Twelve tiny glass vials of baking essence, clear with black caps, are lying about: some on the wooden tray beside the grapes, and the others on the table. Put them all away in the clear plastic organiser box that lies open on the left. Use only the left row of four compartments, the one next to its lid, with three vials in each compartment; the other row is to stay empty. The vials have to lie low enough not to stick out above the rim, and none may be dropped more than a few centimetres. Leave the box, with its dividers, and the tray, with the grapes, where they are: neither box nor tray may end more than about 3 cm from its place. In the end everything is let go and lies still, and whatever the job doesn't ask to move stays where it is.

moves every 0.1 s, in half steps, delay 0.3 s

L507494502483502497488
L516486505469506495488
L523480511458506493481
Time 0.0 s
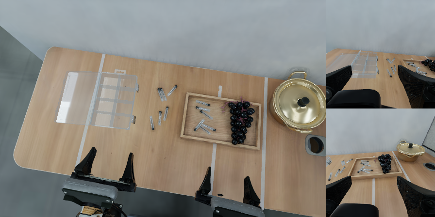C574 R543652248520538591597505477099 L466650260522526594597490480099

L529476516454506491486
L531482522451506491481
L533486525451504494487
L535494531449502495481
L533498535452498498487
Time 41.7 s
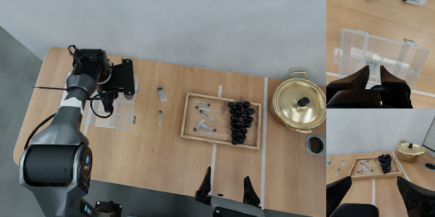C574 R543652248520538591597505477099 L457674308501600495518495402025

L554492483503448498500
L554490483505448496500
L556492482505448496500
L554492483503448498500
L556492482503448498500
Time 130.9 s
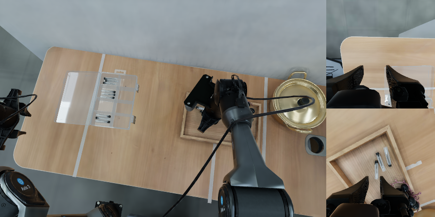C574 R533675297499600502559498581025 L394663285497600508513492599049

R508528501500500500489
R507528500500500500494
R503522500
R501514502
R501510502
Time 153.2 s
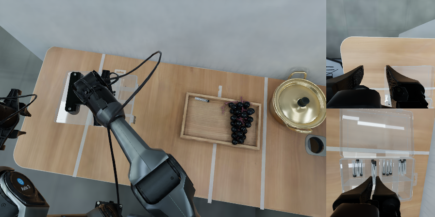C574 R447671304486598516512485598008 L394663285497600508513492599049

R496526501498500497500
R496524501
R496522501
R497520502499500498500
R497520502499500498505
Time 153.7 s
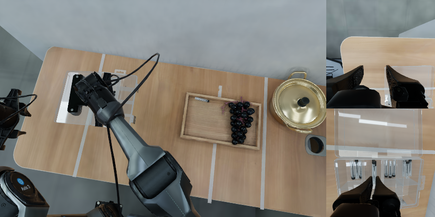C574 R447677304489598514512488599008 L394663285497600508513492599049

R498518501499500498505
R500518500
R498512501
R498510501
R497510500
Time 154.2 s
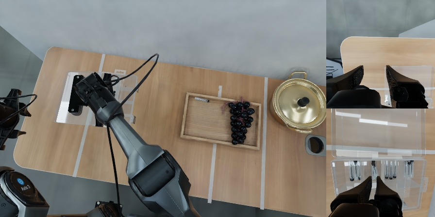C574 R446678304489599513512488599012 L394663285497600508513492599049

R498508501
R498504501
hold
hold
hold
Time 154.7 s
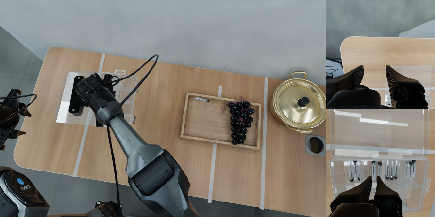C574 R447679304489599512511489599012 L394663285497600508513492599049

hold
hold
hold
R500488500501500502500
R500474500504500502500
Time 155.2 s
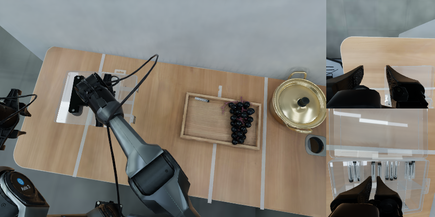C574 R446679305489599513512488599012 L394663285497600508513492599049

R500456500506500505500
R500440500508500507500
R511452502505512506500
R524470502501522504500
R554488503495536504540
R576494506492544503540
R565492512497534502533
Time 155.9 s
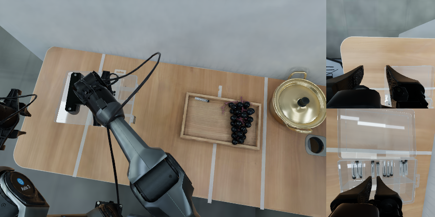C574 R446672304486598516516486598012 L394663285497600508513492599049

R569490514497536502514
R575490512497538502505
R560490508497530502500
R570490511497534502500
R577490511497540502500
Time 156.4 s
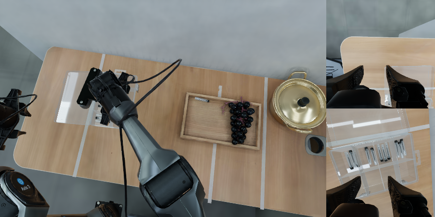C574 R458672305489598515537490592059 L394663285497600508513492599049

R560492508497532502500
R569492509497536502500
R576492509497538502500
R562492507498530501500
R568492508498534501500
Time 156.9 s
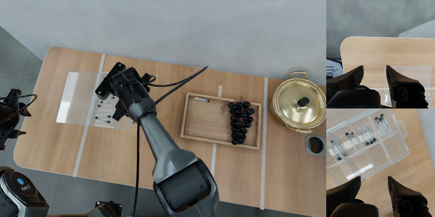C574 R472672307492599513560494580059 L394663285497600508513492599049

R575492507497538502500
R562492507498532501500
R570492508496536501500
R576492506496540501500
R562494504497530500500
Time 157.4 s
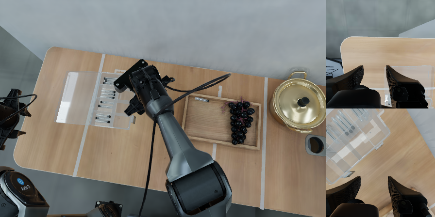C574 R486672308495599512577496563059 L394663285497600508513492599049

R573494501496534501500
R580494501494538499500
R564494500494530499500
R573494499494534499500
R579494497493538500500
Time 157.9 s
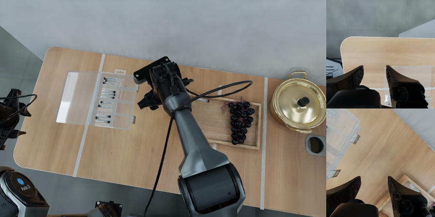C574 R497672310497599511589498546059 L394663285497600508513492599049

R566494496494530499500
R574494496493534500500
R575494495493536500500
R564494496494532499500
R561494495494530499500
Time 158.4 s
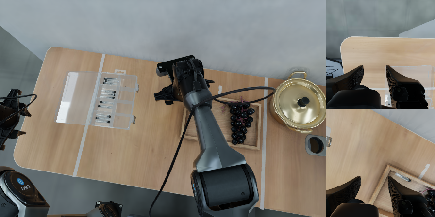C574 R511672312498600510597499524059 L394663285497600508513492599049

R555494497494526499500
R555494497494526499500
R549494499496524501500
R536496498497516500500
R526504498494514499500
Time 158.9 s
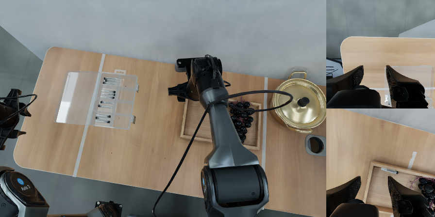C574 R523672312500600507600500504059 L394663285497600508513492599049

R520510497494512499500
R519514496494514499500
R519514496494514499500
R519514496494514499500
R519516496494512499500
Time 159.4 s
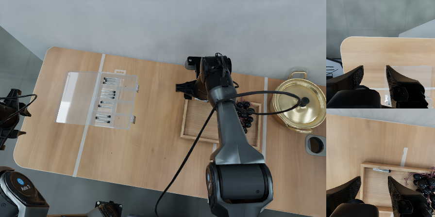C574 R528673312500600505600500493059 L394663285497600508513492599049

R518510497497510500500
R515506497497506500500
R512502496
R510502497
R510502497
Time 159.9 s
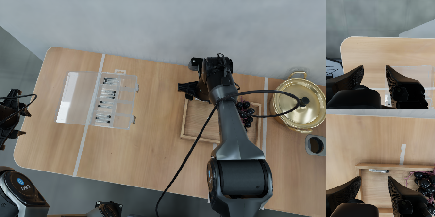C574 R530675311500600503599500486059 L394663285497600508513492599049

R510502497
R508502497
R505500496
hold
hold
hold
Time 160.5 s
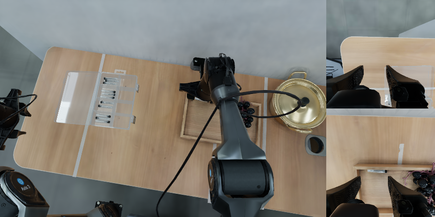C574 R531675311500600503599500485059 L394663285497600508513492599049

R507514500
R511528502
R511530502
R506526505
R502516506
R499510506
R501508504
R500508503
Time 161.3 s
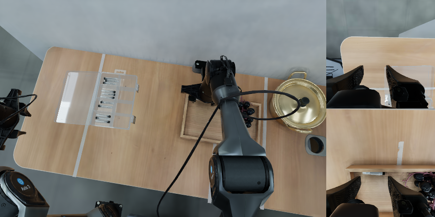C574 R533680311501600501599500483059 L394663285497600508513492599049

R501512504
R501516504
R501514504
R500510503
R500506503502498499493
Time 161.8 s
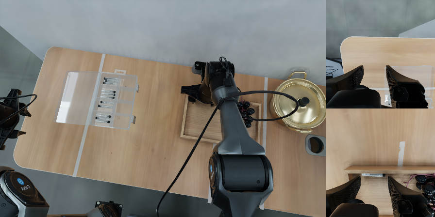C574 R533682311500600501599500483059 L394663285497600508513492599049

R501504504502498499493
R499502506502498499488
R499502506502498499492
R498500504503498500495
R498500504
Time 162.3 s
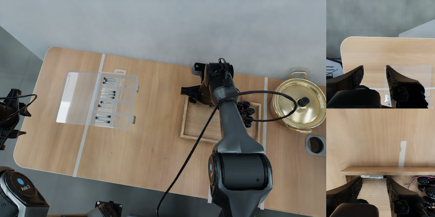C574 R533683311501600501599499483052 L394663285497600508513492599049

R498500504
R498494501502498499506
R498488497
R496484488
R496478481
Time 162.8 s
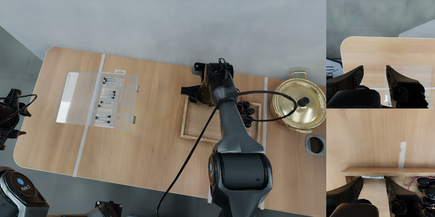C574 R533683311501600502599499484049 L394663285497600508513492599049

R494482475
R494488472
R494498482
R494504492
R494504499
R494504499
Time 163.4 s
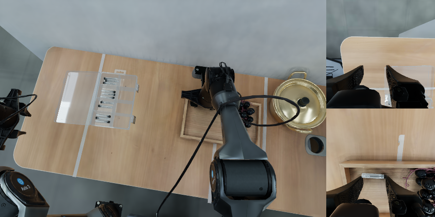C574 R533682307501600501599499484049 L394663285497600508513492599049

R496502498500500500514
R495500496500500500509
R495498496
R495498496
R496498498
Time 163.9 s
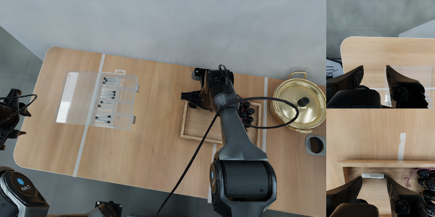C574 R533683307501600503599499484057 L394663285497600508513492599049

R496498498
R498498497
R498494497
R499492498
R499482498
R499470498
R500454500
R501442502
R501454502
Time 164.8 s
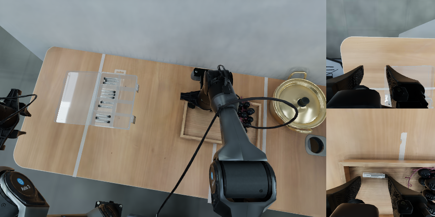C574 R533683306501600503599499484059 L394663285497600508513492599049

R500472500
R500486500
R501490502
R500490503
R500490503
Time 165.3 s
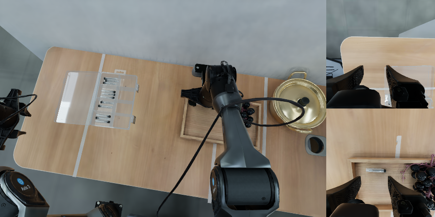C574 R533676306501600503599499484059 L394663285497600508513492599049

R500492500
R500496500
hold
hold
hold
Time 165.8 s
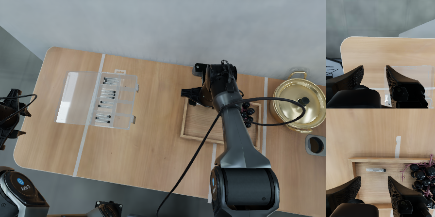C574 R533675307501600503599499484059 L394663285497600508513492599049

R501498502500488500467
R500498503500476500467
R500500503500462500480
R500500503500454500500
R500502503499450498500
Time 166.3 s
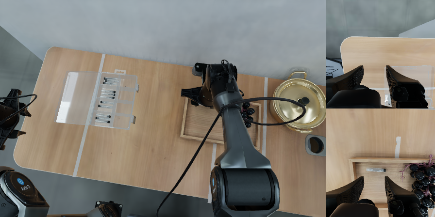C574 R532675307501600503599499488029 L394663285497600508513492599049

R501502504499450498500
R500502503499450498500
R500504503499448498500
R500504503499448498500
R500504503499448498500
